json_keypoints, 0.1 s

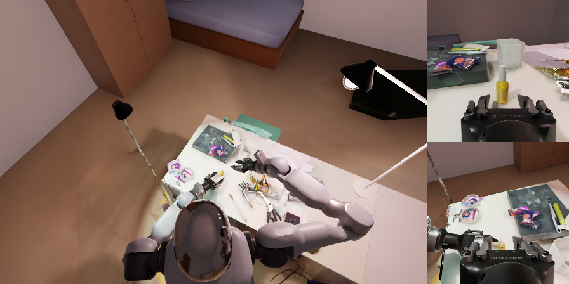R 467 -172 199, 46 59 -67, 70 -70 -13, 39. L 488 -103 23, 62 -70 -36, -75 -66 0, 54. Camera -102 -25 1352, 53 -4 -84, -10 -99 -2
{"right": {"points": [411.9, -242.4, 279.3, 446.6, -151.6, 203.2, 487.9, -192.8, 195.5]}, "left": {"points": [413.7, -18.6, 66.2, 460.1, -127.2, 23.4, 515.9, -77.9, 23.6]}}

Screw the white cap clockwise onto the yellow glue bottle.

{"right": {"points": [411.8, -242.3, 279.4, 446.0, -150.9, 203.4, 488.4, -193.3, 195.5]}, "left": {"points": [396.3, 1.1, 95.1, 443.2, -107.7, 53.2, 499.1, -58.1, 53.5]}}
